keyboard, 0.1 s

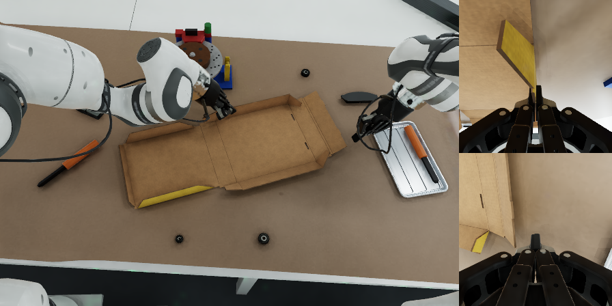R 393 787 496, -42 90 -14, 86 44 25, 0. L 35 800 593, 56 82 15, -26 0 97, 4. Camera 837, 3 87 49, 100 -4 0

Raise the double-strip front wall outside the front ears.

R> a1 f4 L> x4
